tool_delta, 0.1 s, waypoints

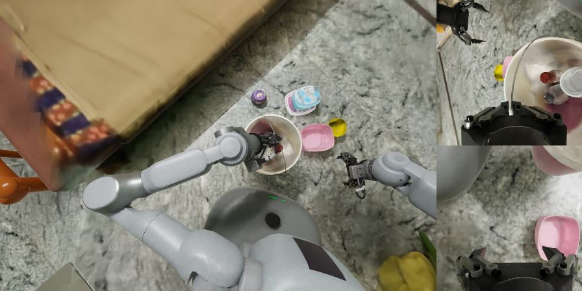R 496 964 15, 0 100 0, -17 0 98, 95. L 217 832 128, 65 73 21, -68 69 -26, 5. Camera 1305, -1 99 12, 100 1 0

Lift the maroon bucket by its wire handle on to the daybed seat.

R500500500500500500501 L459476433503490493495
